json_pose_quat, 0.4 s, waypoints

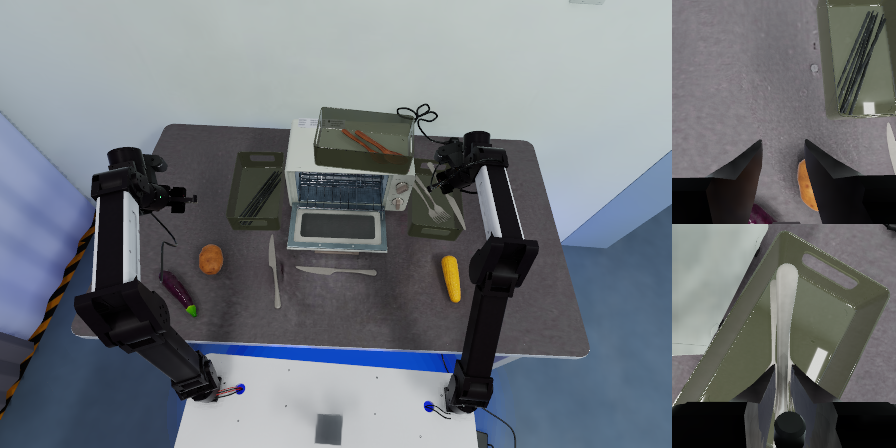R 549 -296 133, 42 15 -90, 41 -91 3, 12. L 398 418 205, 47 -1 -88, 0 -100 0, 35. Camera -90 8 939, 52 0 -85, 4 -100 2
{"right": {"position": [0.549, -0.296, 0.133], "rotation": [0.032, -0.952, -0.206, -0.225], "gripper": 0.012}, "left": {"position": [0.398, 0.418, 0.205], "rotation": [0.003, 0.970, -0.001, 0.244], "gripper": 0.035}}

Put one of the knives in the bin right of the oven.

{"right": {"position": [0.582, -0.288, 0.087], "rotation": [0.049, -0.956, -0.204, -0.203], "gripper": 0.000}, "left": {"position": [0.397, 0.418, 0.205], "rotation": [0.003, 0.970, -0.002, 0.244]}}
